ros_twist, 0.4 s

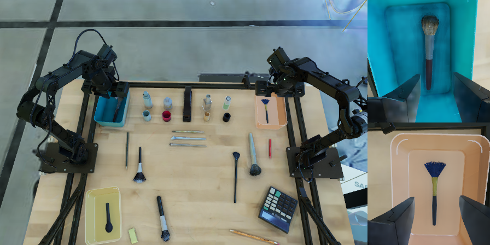R 258 -342 116, 16 -1 -99, -2 -100 0, 43. L 240 340 110, -1 -10 -99, -14 -98 10, 30. Camera -297 22 1046, 41 1 -91, 2 -100 0

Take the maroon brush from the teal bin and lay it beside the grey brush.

right_twist: {linear: {x: 0.000, y: 0.000, z: 0.000}, angular: {x: 0.00, y: 0.00, z: 0.00}}
right_gripper: {position: 0.043}
left_twist: {linear: {x: 0.001, y: 0.000, z: -0.128}, angular: {x: 0.00, y: 0.00, z: 0.00}}
left_gripper: {position: 0.030}
